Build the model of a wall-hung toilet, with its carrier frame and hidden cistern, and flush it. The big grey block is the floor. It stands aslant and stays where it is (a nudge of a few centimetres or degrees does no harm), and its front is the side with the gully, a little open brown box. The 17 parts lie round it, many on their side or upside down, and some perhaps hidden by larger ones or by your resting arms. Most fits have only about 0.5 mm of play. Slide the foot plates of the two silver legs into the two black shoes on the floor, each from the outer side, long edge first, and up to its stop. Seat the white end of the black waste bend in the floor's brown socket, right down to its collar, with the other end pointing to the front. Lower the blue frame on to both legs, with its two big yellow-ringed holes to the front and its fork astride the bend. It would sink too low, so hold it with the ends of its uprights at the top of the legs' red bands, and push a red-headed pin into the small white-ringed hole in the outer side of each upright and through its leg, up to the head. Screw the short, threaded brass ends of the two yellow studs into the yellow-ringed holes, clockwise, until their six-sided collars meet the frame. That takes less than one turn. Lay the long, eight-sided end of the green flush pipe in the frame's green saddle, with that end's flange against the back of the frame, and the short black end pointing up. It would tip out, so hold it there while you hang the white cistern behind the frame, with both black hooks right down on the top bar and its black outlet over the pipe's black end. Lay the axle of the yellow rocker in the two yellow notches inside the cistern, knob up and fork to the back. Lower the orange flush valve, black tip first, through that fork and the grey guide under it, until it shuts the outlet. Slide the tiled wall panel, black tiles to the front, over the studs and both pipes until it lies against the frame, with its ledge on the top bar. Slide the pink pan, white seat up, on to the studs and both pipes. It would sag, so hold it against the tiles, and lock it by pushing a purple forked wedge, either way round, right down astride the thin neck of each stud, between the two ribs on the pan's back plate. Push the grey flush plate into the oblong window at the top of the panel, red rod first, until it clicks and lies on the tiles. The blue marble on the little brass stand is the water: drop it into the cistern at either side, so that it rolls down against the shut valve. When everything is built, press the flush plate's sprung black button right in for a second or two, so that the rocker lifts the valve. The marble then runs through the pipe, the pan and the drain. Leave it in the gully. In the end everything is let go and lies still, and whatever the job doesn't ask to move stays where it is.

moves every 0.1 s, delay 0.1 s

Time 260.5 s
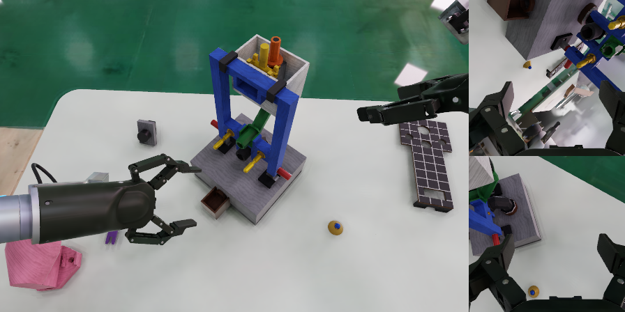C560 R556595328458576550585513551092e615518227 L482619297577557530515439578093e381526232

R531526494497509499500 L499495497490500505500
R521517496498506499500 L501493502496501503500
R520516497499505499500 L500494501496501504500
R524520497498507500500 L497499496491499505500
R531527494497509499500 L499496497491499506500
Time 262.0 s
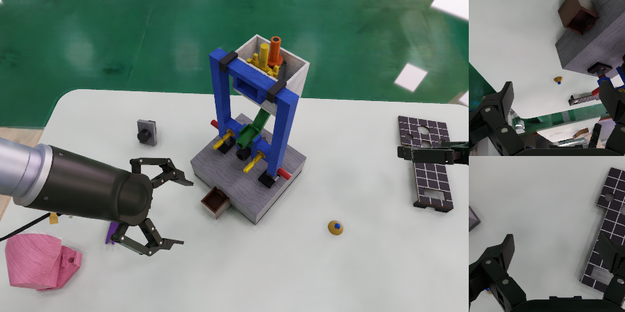C560 R588625322480581556598514515092e620527215 L477619290556583506514483598093e401497250

R522523497500507499500 L496500494491498505500
R529530494500509498500 L497499493489498506500
R519519495500505498500 L500499495494500504500
R517519495500504498500 L500500495494500504500
R522523497501508498500 L497500492491498506500
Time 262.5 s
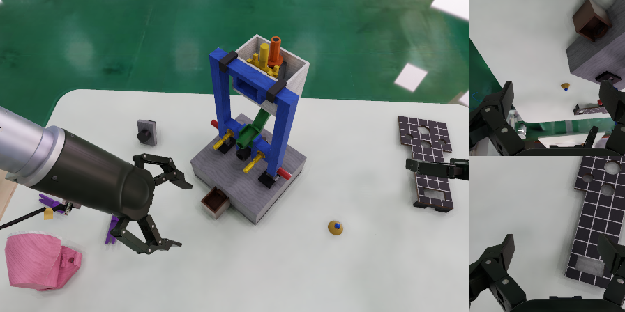C560 R597634321488580558599513503092e620529213 L476618288549587497512497599093e411493256

R526529493500508497500 L498500493490498507500e533497515
R515520495500504497500 L499501493493499504500e525499511
R513516497501504498500 L501501496497500502500
R513515498501504498500 L501501497
R513516497501504497500
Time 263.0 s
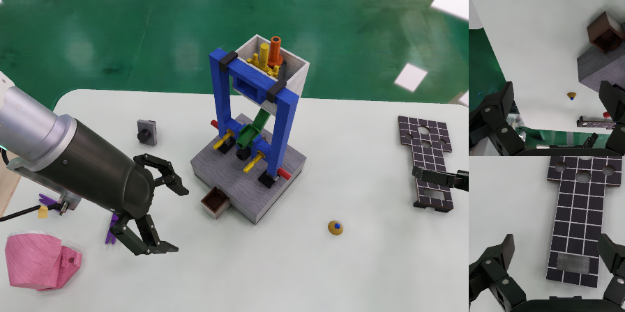C560 R605644319496580560599511491092e619533212 L475618286543590488509509599093e420492260

R511513498501503497500
R507511497500501498500
R507509498500502499500
R509506500
R508507499500501498500
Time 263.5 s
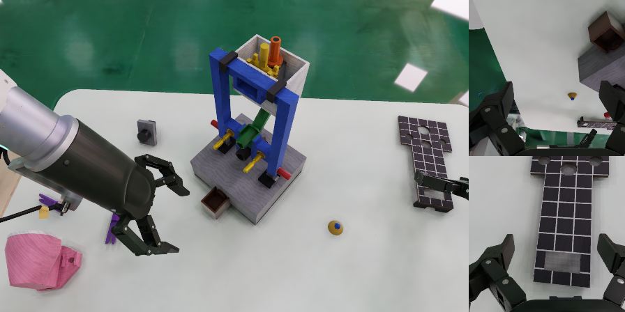C560 R609649318501579562599509486092e619537212 L475619286543590488509509599093e421492260

R508507499500502498500e498510497
R507508498500502498500
R504509495
R503505496
R502500501
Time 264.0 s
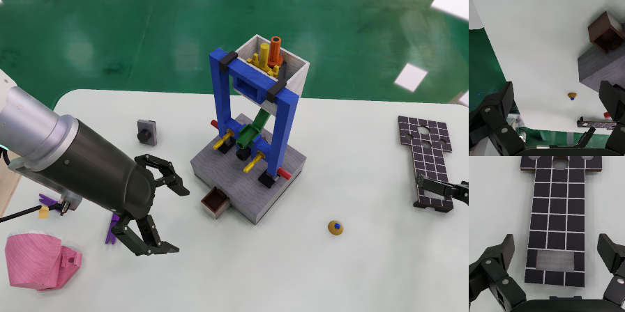C560 R611651318504578562598508483092e618540211 L475618286543590488509509599093e421492260

R503500501
R504500500
R504500500
R503500500
R502500500
hold
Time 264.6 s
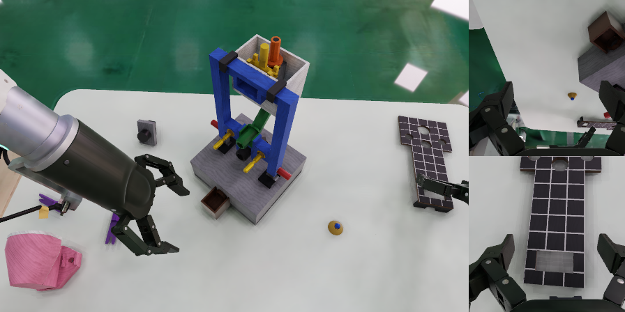C560 R611651318504578562598507484092e618541211 L475618286542590488509509599093e421492260

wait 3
R501506505502502498500
R502511510504505495500
R497514503501502496500
R493515500500500497500
R500509505501502498500
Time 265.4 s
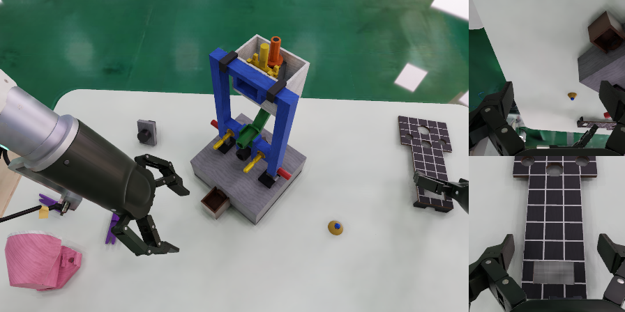C560 R613654321511576564598503479092e615547212 L475618286542590488509509599093e421492260

R499510505501501498500
R498507503
R498506503
R499506504e494510501
R499506505e494511502
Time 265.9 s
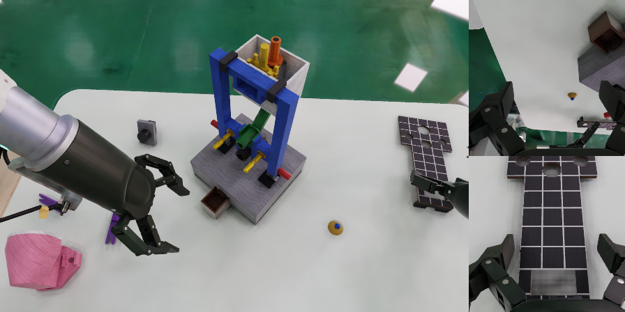C560 R614657323514574565597501477092e613552213 L475618286542590488509509599093e421492260

R497510502
R498507502
R497502502500500500467
R498500501500500500467
R498500501500500500476
